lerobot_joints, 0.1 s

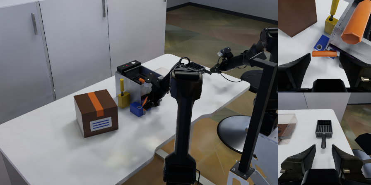R joints -40 95 -39 -73 -32 49, 367 -449 75, 82 -5 -57, -5 -100 0, 44. L joints -48 113 -87 39 59 -98, 382 41 73, 54 24 -81, 49 -87 7, 81. Camera -366 801 762, 63 -58 -52, -68 -73 0
{"right_j1.pos": -40.2, "right_j2.pos": 94.7, "right_j3.pos": -39.4, "right_j4.pos": -73.1, "right_j5.pos": -32.3, "right_j6.pos": 49.0, "right_grip.pos": 45, "left_j1.pos": -48.3, "left_j2.pos": 113.3, "left_j3.pos": -87.1, "left_j4.pos": 38.6, "left_j5.pos": 59.2, "left_j6.pos": -98.3, "left_grip.pos": 81}

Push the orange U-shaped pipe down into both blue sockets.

{"right_j1.pos": -40.2, "right_j2.pos": 94.7, "right_j3.pos": -39.4, "right_j4.pos": -73.1, "right_j5.pos": -32.3, "right_j6.pos": 49.0, "right_grip.pos": 45, "left_j1.pos": -47.9, "left_j2.pos": 113.8, "left_j3.pos": -86.8, "left_j4.pos": 38.5, "left_j5.pos": 58.8, "left_j6.pos": -98.4, "left_grip.pos": 56}
